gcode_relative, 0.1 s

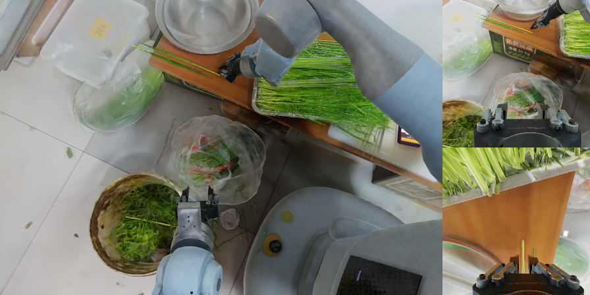R 530 -448 40, 58 -10 -81, 4 99 -9, 15. L 398 -50 233, 26 -51 -82, -89 -45 0, 49. Camera 311 8 1010, 10 -22 -97, -91 -42 0

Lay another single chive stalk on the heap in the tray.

T1 G91 G1 X1.8 Y-0.1 Z-2.3 A-0.2 B-0.1 C0.7 S15.8
T2 G91 G1 X0.0 Y0.0 Z0.0 A0.0 B0.0 C0.0 S49.8
